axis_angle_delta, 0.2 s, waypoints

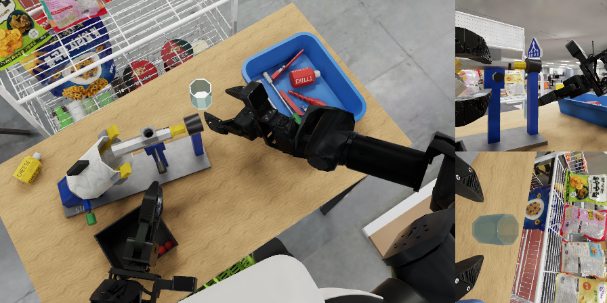R 565 -255 64, 85 22 -48, 25 -97 0, 79. L 426 -9 158, 71 -70 0, 0 0 -100, 38. Camera 137 6 1077, 28 -19 -94, -57 -82 0

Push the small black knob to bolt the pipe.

right position: 0.0 0.1 -0.1; rotation: -0.15 0.98 0.14 0.5; gripper: 7.9
left position: 2.4 -2.4 -0.1; rotation: 0.94 0.31 0.11 0.2; gripper: 3.7
